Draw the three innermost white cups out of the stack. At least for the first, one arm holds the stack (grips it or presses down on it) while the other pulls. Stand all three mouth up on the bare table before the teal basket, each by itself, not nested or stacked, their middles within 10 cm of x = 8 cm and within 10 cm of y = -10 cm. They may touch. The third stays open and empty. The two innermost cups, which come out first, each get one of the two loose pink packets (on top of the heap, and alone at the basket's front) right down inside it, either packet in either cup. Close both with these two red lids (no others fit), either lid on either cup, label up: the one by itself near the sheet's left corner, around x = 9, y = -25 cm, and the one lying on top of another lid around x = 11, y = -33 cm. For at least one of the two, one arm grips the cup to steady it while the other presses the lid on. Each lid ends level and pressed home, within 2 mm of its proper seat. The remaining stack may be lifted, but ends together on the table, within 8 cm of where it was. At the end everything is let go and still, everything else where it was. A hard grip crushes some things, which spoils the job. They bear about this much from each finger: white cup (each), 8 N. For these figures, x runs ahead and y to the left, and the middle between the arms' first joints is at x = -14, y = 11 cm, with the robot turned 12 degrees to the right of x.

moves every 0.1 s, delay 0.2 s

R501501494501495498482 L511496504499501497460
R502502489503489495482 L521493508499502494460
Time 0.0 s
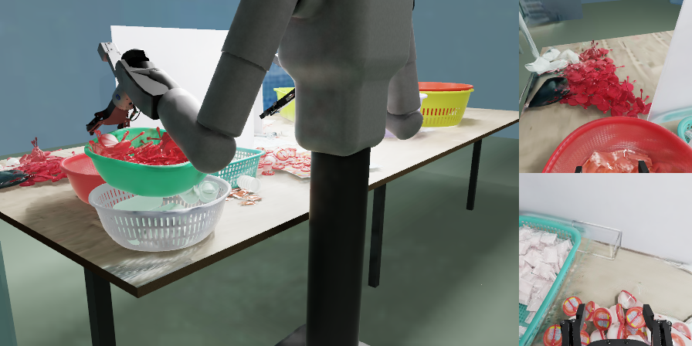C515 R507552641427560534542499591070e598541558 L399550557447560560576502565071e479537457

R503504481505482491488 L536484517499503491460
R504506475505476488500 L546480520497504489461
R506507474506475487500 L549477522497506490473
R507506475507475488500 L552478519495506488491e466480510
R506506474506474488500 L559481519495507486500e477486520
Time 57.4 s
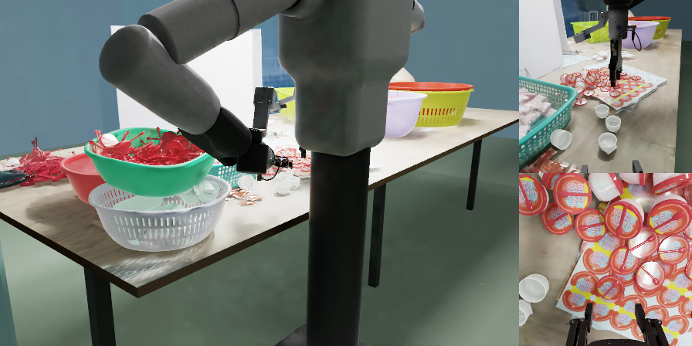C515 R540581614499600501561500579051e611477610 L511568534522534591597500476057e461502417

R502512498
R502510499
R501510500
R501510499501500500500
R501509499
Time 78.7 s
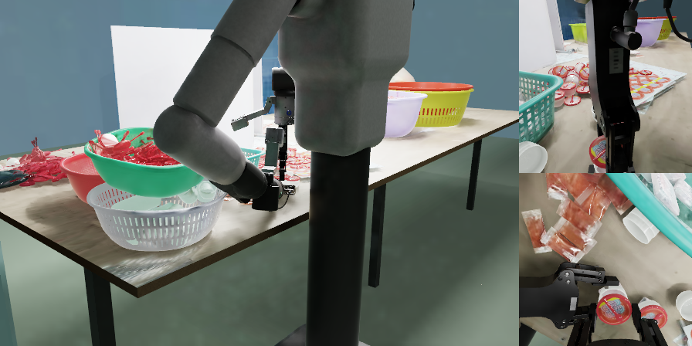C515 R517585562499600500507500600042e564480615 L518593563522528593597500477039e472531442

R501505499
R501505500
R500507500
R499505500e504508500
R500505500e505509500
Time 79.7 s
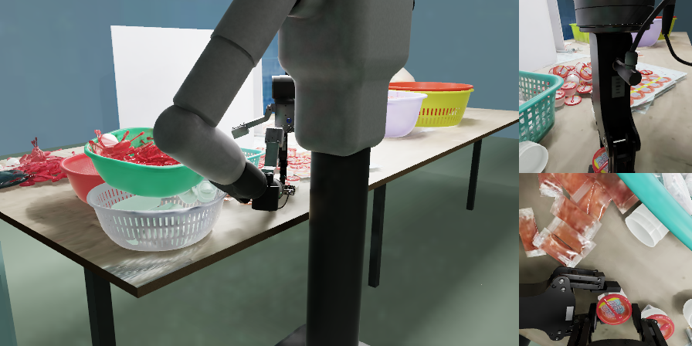C515 R517589562500600500506500600042e565485614 L518593563522528593597501477039e472531442

R499502500
R499502500
R499502500
R499502500
R499503500
R499502500499500500514 L500500500500500500517
R499502500499500500510 L500500500500500500517
R500502501500501500508 L499500500500500500511
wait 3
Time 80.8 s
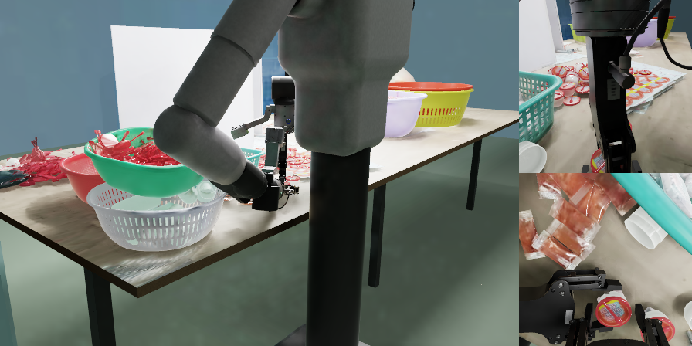C515 R517590562499600500507500600052e565485615 L518593563523528593597500476054e472531441

hold
R500489500 L497496492
R500477500 L495492484
R500468507500496501500 L495490478
R502465512500491502500 L496488477
R504463517500489502500 L496483476
R506462520501488501500 L495479475
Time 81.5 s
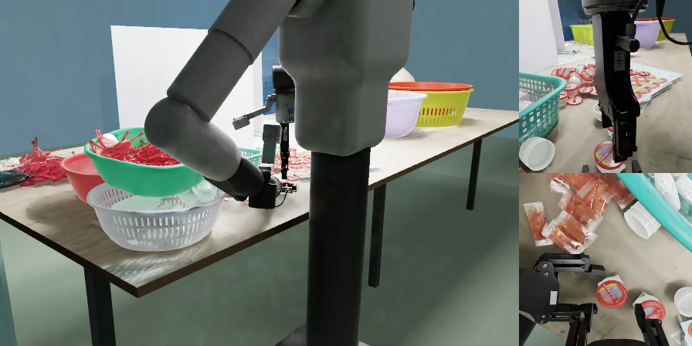C515 R519580563501600499500501600052e569479616 L516589555523528593597501476055e469526436

R501477515501494502500 L497484480
R497491506e508497501 L498491487
R499498501 L499494491
L499495493
L500496494
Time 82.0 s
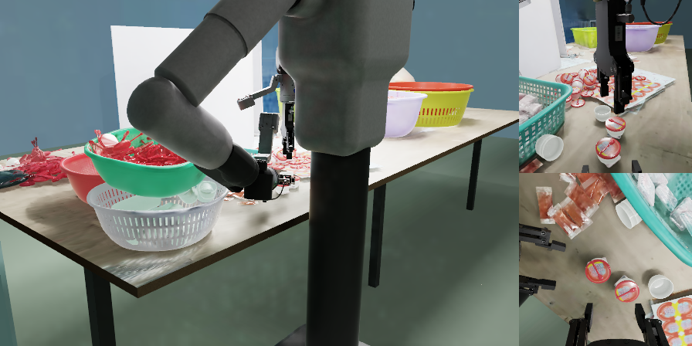C515 R521570568499600499490501599052e577472617 L514581547523528593597500476055e466519428

L500496495
L500496494
Re496494500 L499496494
Re495493500 L500497495
L500499498
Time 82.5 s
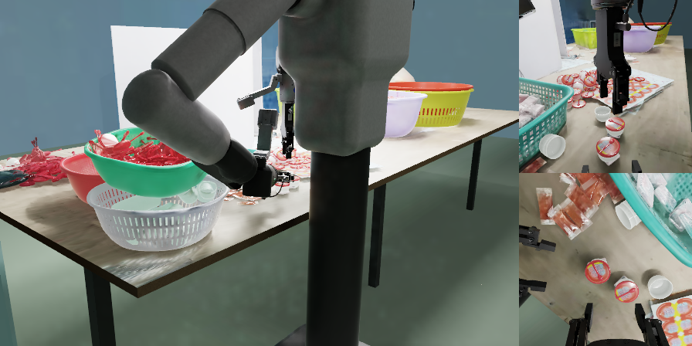C515 R521570568499600499490501599052e577472617 L514579545523528593597501476055e465517426

hold
hold
hold
hold
hold
hold
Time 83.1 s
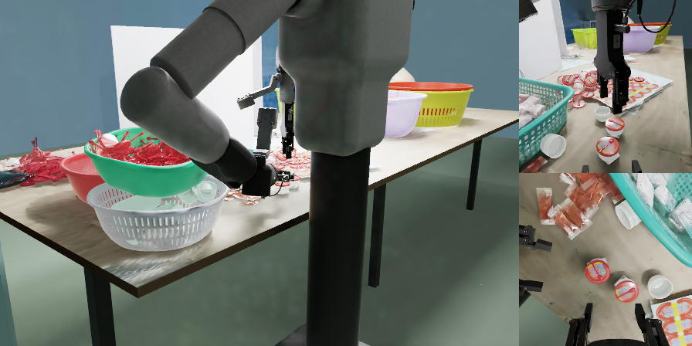C515 R521570569499600499490501599052e576471617 L513579544523528593597500476055e465516425

hold
hold
hold
hold
hold
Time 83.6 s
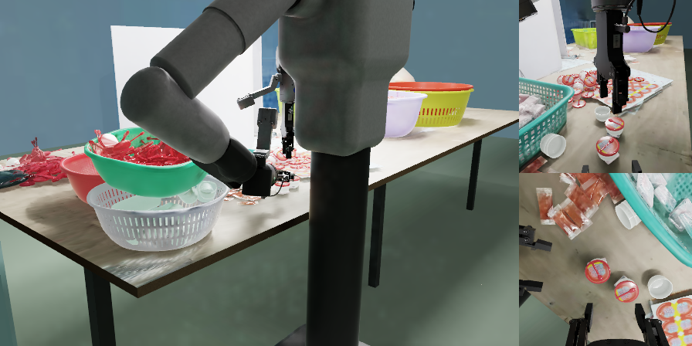C515 R521570569499600499490501599052e576471617 L514579544523528593597500476055e465516425

hold
hold
hold
hold
hold
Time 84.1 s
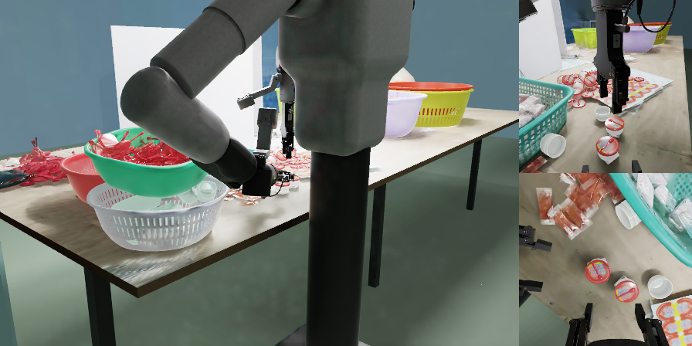C515 R521570569499600499490501599052e576471617 L514579544523528593597500476055e465516425

hold
hold
hold
hold
hold
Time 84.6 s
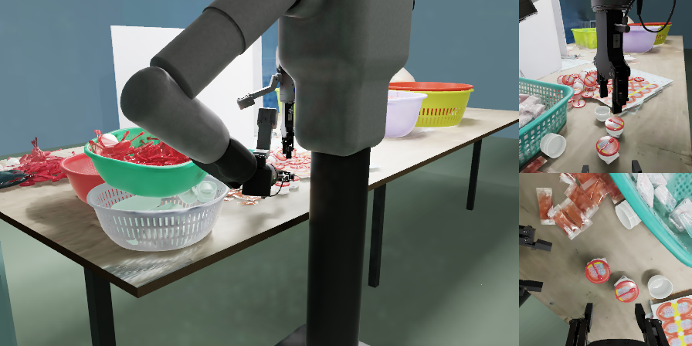C515 R521570569499600499490501599052e576471617 L514579544523528593597500476055e465516425

done
